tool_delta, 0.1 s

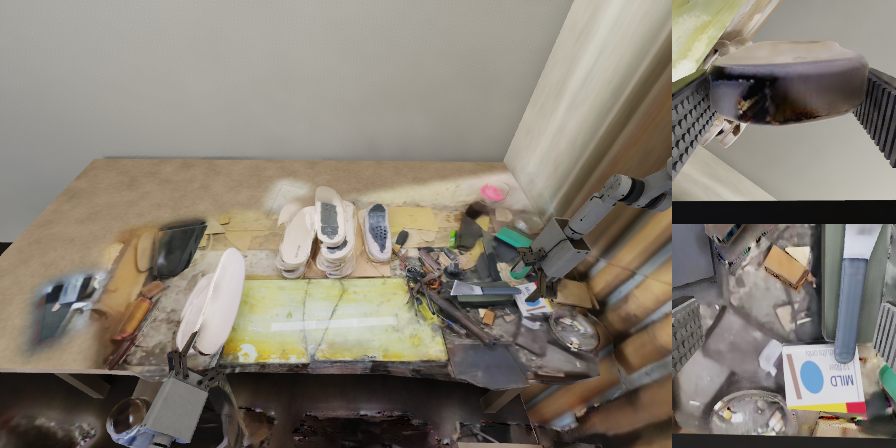R 478 689 467, -12 99 1, 1 0 100, 80. L -311 756 347, 15 2 99, -69 -72 12, 67. Base. Camera 854, 0 71 71, 100 0 0

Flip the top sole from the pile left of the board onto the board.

R500500500500500500501 L499487500500500484460 B500500500
